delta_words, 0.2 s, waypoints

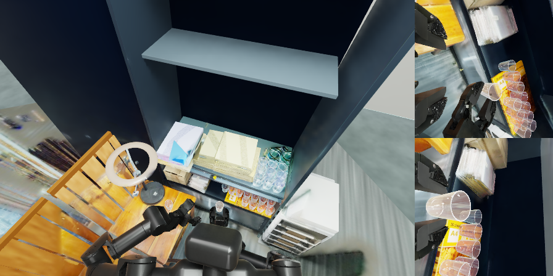R 99 1309 491, 8 35 93, 100 0 -9, 45. L -54 1244 440, 45 76 47, 70 2 -71, 69. Camera 1397, 1 78 63, 100 -2 0

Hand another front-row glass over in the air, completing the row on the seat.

R left 30 up 8 near 12 ccw 6 close 11 L right 57 up 13 away 15 tipnear 2 cw 6 tipleft 1 close 1
